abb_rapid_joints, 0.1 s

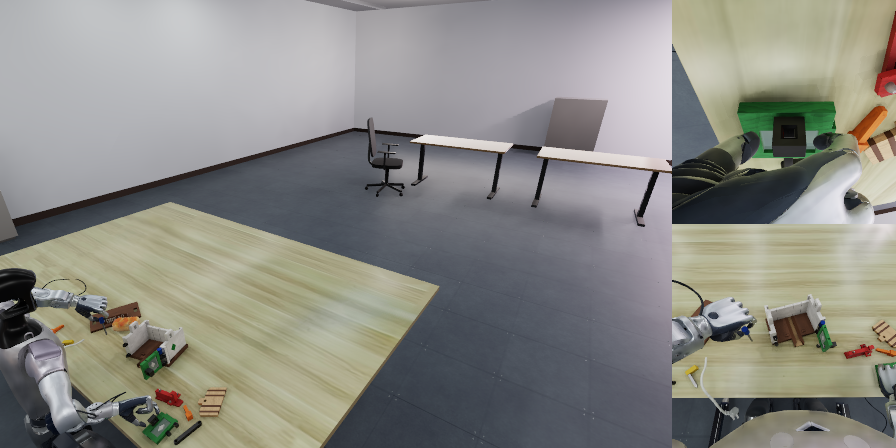R joints 16 -69 65 -23 -73 77 2, 150 -307 44, 16 -49 -86, 98 1 17, 39, tips -2 70 136, 0 123 134, -12 81 87, -26 81 86, -39 85 77. L joints -48 100 -64 -43 15 7 -5, 247 129 189, 10 -8 -99, 73 -67 13, 15, tips 4 82 131, 2 112 132, 12 82 88, 27 82 88, 40 85 79. Camera -206 -1270 1109, 76 50 -41, 55 -84 0
T_ROB_R: MoveAbsJ [16.0,-68.8,65.0,-22.7,-73.4,76.6,1.5], vmax, fine, tool0;
T_ROB_R: g_MoveTo 38.7;
T_ROB_R: Set_thumb [-2.3,70.4,135.8];
T_ROB_R: Set_index [-0.4,122.8,133.6];
T_ROB_R: Set_middle [-11.5,80.7,86.5];
T_ROB_R: Set_ring [-26.4,81.3,85.7];
T_ROB_R: Set_little [-39.3,84.9,76.8];
T_ROB_L: MoveAbsJ [-48.0,100.3,-63.9,-43.4,15.5,7.1,-5.4], vmax, fine, tool0;
T_ROB_L: g_MoveTo 15.0;
T_ROB_L: Set_thumb [3.7,81.9,131.4];
T_ROB_L: Set_index [2.3,111.7,132.4];
T_ROB_L: Set_middle [11.7,81.7,87.9];
T_ROB_L: Set_ring [26.8,82.0,88.0];
T_ROB_L: Set_little [40.1,85.5,79.3];

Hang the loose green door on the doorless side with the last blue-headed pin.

T_ROB_R: MoveAbsJ [16.4,-67.7,62.2,-20.2,-70.8,74.1,-2.0], vmax, fine, tool0;
T_ROB_R: g_MoveTo 43.1;
T_ROB_R: Set_thumb [-2.5,71.0,135.6];
T_ROB_R: Set_index [-0.6,122.1,133.5];
T_ROB_L: g_MoveTo 0.0;
T_ROB_L: Set_thumb [3.5,81.5,131.6];
T_ROB_L: Set_ring [26.8,82.0,88.1];
